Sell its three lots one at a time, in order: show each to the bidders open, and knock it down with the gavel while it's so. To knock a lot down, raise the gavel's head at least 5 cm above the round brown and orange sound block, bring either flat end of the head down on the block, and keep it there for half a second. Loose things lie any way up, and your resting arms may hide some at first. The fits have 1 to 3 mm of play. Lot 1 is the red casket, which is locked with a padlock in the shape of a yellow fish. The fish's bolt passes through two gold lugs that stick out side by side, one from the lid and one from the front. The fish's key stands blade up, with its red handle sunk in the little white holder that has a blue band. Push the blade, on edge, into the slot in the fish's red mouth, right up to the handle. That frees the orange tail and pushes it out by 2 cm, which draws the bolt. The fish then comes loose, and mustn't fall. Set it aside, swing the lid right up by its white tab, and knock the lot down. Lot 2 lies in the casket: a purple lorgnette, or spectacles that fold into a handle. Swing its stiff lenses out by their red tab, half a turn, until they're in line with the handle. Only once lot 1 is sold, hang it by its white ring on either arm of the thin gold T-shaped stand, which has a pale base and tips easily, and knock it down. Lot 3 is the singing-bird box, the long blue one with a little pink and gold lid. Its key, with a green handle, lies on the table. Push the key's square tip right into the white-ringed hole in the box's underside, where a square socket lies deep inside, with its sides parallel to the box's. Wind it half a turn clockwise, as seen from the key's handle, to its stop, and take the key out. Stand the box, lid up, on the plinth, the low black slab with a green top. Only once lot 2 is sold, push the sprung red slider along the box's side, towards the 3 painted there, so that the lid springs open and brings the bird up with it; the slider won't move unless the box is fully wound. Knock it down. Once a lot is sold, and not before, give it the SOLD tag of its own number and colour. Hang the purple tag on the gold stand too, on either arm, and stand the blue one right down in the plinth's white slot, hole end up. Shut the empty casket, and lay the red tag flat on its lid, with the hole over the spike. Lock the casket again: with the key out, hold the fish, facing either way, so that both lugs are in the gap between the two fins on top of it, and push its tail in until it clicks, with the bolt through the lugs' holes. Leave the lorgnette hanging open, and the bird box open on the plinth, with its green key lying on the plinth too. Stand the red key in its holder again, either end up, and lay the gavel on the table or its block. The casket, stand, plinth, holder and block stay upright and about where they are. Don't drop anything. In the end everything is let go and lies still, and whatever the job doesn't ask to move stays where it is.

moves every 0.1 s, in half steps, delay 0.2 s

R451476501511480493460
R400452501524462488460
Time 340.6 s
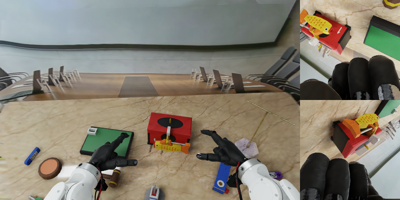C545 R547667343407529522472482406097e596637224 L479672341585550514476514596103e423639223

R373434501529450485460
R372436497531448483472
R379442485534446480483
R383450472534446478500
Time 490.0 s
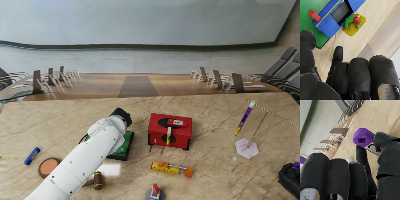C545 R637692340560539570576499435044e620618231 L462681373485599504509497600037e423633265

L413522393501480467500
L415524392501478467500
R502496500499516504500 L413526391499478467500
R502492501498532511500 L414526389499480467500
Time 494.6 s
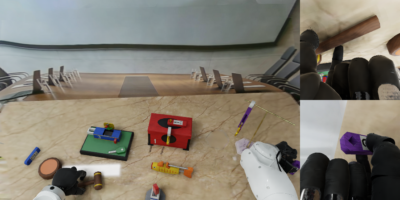C545 R638687342556572460443499418009e588642252 L433702330537592509476500597037e406627219

R488434493500436498495
R488434494499436496495
R489432496499436496495
R489434496500436498495e595400424
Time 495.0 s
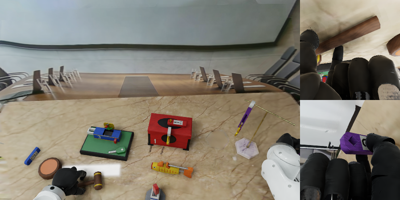C545 R634671343568573493490501401009e605632233 L433703330537592509476500597037e406627219

R491432496500436498495e587388434
R491432496499436496495
R487444497499438496495
R485452499501438496495
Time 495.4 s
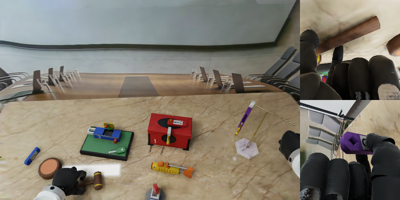C545 R631659344565573522531501405009e618616222 L433703330537592509476500597037e406627219

R468488503501438498495
R455522509500438498495
R472526502498464499495
R496514499497492497495
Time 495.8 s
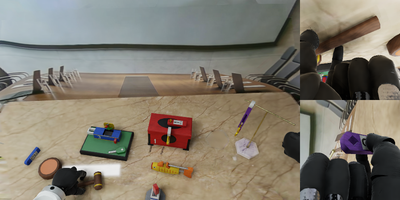C545 R623655345547572551572502431009e624604218 L433703330537592509476500597037e406627219

R500504498
hold
hold
hold
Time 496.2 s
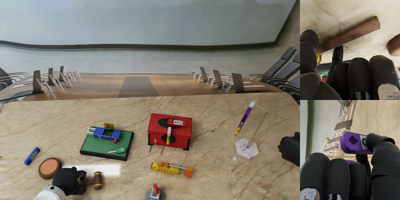C545 R623656345547572551573501432009e626602220 L433703330537592509476500597037e406627219

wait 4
R503498512498498500495 L500500500500500500463
R505496523 L500500500500500500463
R508492533498498499495 L500500500500500500492
R508494533 L500500500500500500492
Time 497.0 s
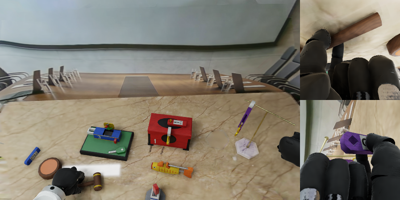C545 R623656347547572551574500433009e627601222 L433703330537592509476500597012e406627219

R505494521 L500500500500500500492
R502496510
R501498504 L496448493497498497492
R503498503 L492396485494496493492
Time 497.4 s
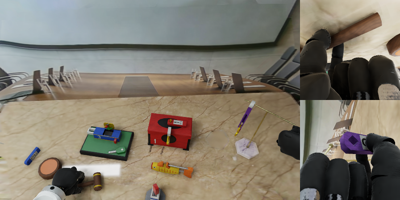C545 R623656351547572551574498433009e628600226 L433702329538592509475501597012e405624217

R503498503 L477384462485484479492
R501496504 L466406434473472465492
L456424418469466462492
L454424418469466462492
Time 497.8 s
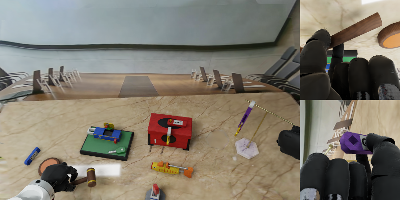C545 R624656351547572550574499433009e628600227 L429684321552586503465518592012e402618210

L455430420468466460492
L454432427470464458492
L450446454470462460492
L449458475468462460492e494492501
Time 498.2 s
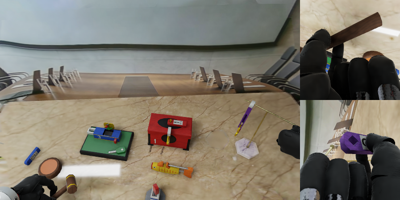C545 R624655351547572551574499433009e628600227 L421669304578563500455556570012e403611200

L448474508468464460492e471498535
L447488529468466460492
L448504557470466460492
L448516576468466458492
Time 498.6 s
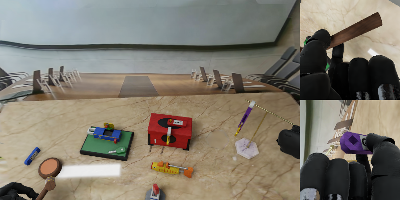C545 R624655351547572551574499433009e628600227 L412666305592537510462583541012e400611206

L446522587468466458492
L445522591468466460492
L446524593468464460492
L446522595468464458492
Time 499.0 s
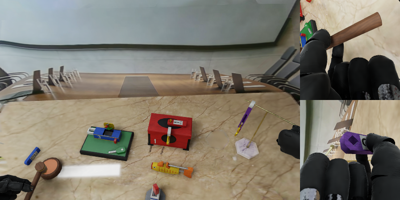C545 R624655351547572551574499433009e628600227 L402671320595512528484598512012e394613227

L468508563482478475492
L489496531499492494492
L499494506
hold
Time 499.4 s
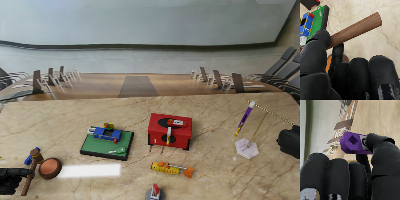C545 R624655351547572551574499433009e628600227 L397673330592502539498600499012e393615241

hold
L501498504
hold
hold
hold
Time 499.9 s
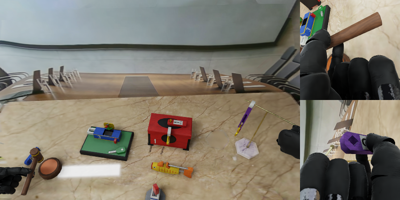C545 R624655351547572551574499433009e628600227 L397673330592502539498600500012e394615242

hold
R500494500 L500530500501500498492
R500486502 L500556498503500495492
R499486502 L503558495501498494492
R496490499 L503546497501498496492
R496494499 L500540498501498496492
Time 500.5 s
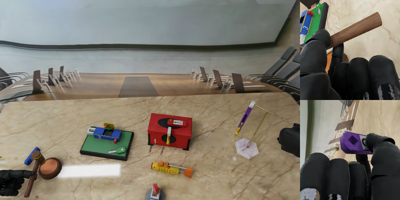C545 R624653352547572551574499433009e628600227 L397682330592499539500600502012e396618245

R498494499 L500538498
R498496499 L500530500501498498492
R498498499 L502524500
L500516498
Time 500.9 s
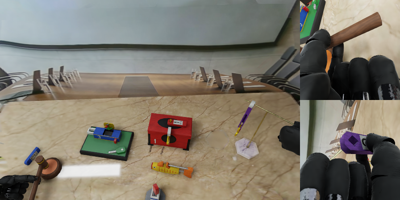C545 R624651352547572551574499433009e628600227 L397688330592497540502600504012e399621248

R498500499 L500512498
R496500499 L498514499
R496498499 L500518498
R496498501 L500516498
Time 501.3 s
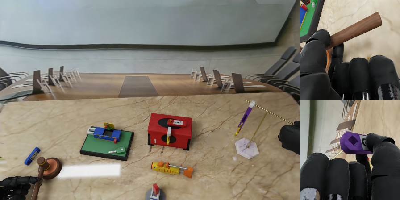C545 R623651352547572551574499433009e628600227 L397690330592497540502600504012e400621250

L500516498
L500510498
L500506498
L500504498
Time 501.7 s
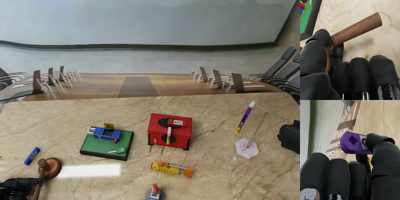C545 R623651353547572551574499433009e628599227 L397693330591496540502600504012e401622252

L499504496
L501504496
L501504496
L499504496
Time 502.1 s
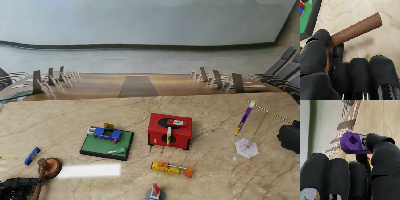C545 R623651353547572551574499433009e628599227 L397693330591497540502600504012e401622252

L500504498
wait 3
R497498503 L506474499501504506492
R493498506 L512448499503508514492
R490498509 L527458502519522530492
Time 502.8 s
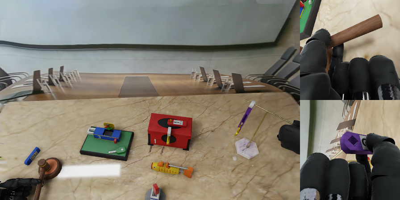C545 R623651353547572550574499433009e629599227 L398692329592498540501600503012e400622249

R490498509 L539484501533534544492
R492498508 L551500498535538545492
R492498510 L551500500535536545492
R492498510 L551500500535536545492
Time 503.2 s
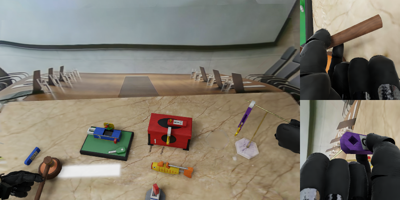C545 R621651354547572550574499433009e629599229 L404689330595519523476594523012e398621238

R492498508 L553500500535538545492
R490498511 L551500500535538545492
R487498513 L553500500535536545492
R485496514 L555502497535536545492
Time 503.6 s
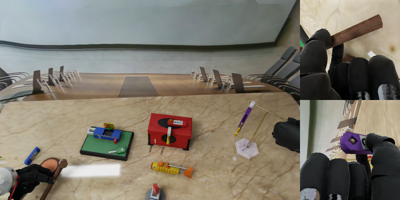C545 R619651356547573550574499433009e630598231 L413690331588548508456572553012e397619229

R485498514 L559502497535538543492
R487500513 L559502497533538544492
R488504511 L557502497533538544492
R496502507 L555504499535538543492
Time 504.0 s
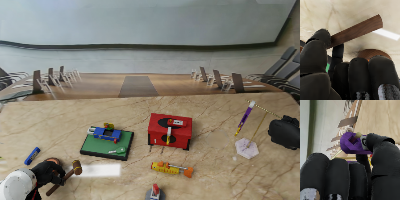C545 R616651358547573550574499433009e630597234 L423691331564577503455534582012e397617224

L555506497533536544492
L544530496524526531492
L533552499515518519492
L515552501506508509492
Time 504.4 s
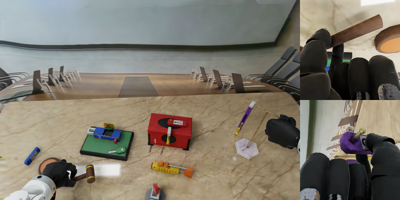C545 R615651359547572550574499433009e631597235 L431696330542590509469505595012e398619223

L509538502
L501516504
L501502504
L501496504
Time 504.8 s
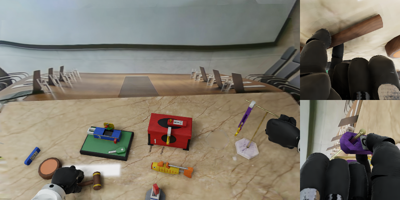C545 R615651359547572551574499433009e631597235 L433703330540591509471503596012e400622224

L501496504
L501496504
L501496504
L501498504
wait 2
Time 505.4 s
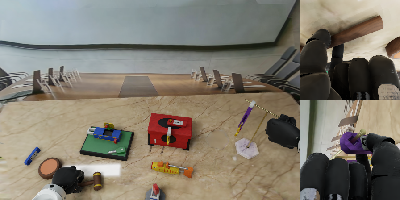C545 R615651359547572551574499433009e631597235 L433702330540591509471503596012e400622224

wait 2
R500500500500502500531 L500500500500500500528
R500500500500502500531 L500500500500500500528
R500502498500500500521 L500500500500500500519
hold
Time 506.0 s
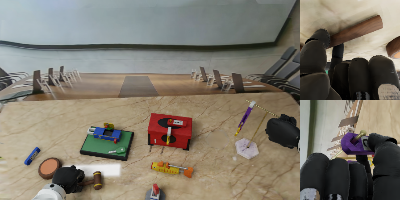C545 R616651359547572551574499432030e630597235 L433702331540591509471503596030e400622224

hold
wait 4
L475458498501496498500
L449416493503494497500
R487484489 L409434507513476493500
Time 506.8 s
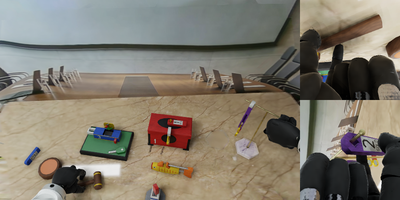C545 R616651359547572550574499433033e630598234 L432700330542590510470503595033e400621223

R476470477 L389476518517458486500
R462452462 L377510519518448481500
R456442453 L376512523520446481500
R470460470 L378512524522446478500
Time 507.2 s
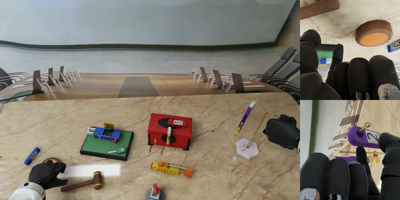C545 R610645353547572550574498432033e629599229 L409691335545582535444496582033e400620218

R489484490 L381508528524446478500
L380508530522446480500
L382508530522448480500
L380506532524446478500
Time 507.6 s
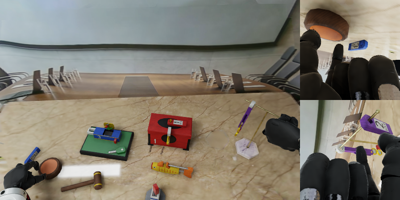C545 R608641351547572551574499433033e628601225 L388693339539570560419495559033e408629220

L382506532524446478500
L431502520513468487500
L479500509505490497500
hold
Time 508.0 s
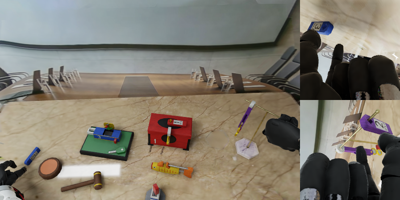C545 R608641351547572551574499433033e628601225 L367694345524556579404500529033e415636228

hold
hold
hold
L507512519
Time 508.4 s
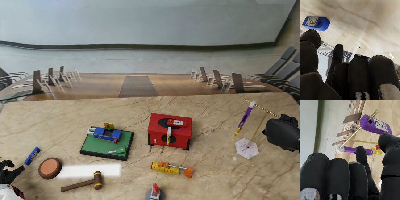C545 R608641351547572551574499433033e628601225 L367694345524555580404500529033e416637231

L510522535
L511518530500502498500
L508514525
L507516523
L509514522
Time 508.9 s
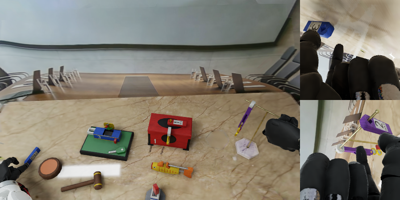C545 R608641351547572551574499433033e628601225 L368697350525556579404500529033e418638236

L506510517
L503508514
L505510513
L505510513
